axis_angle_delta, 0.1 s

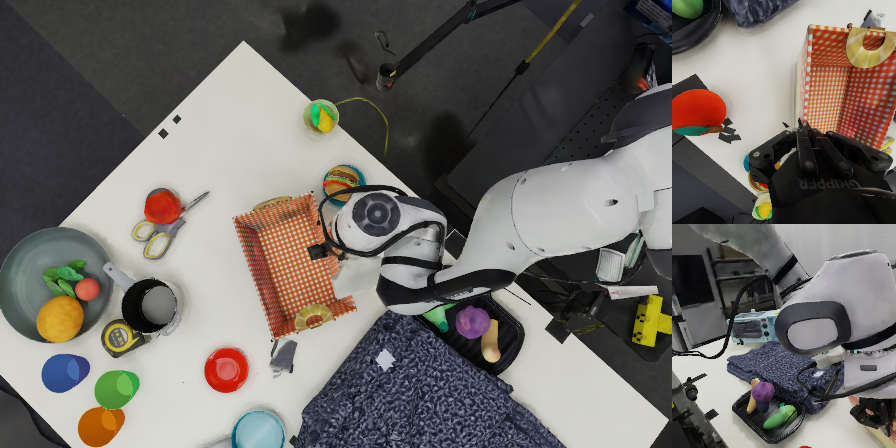R 480 -380 85, 19 -10 -98, 86 -47 21, 6. Camera 551 -309 1215, -10 -9 -99, -67 74 0

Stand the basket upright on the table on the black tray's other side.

position: 0.1 0.2 0.0; rotation: -0.38 -0.86 0.34 1.5; gripper: 0.0
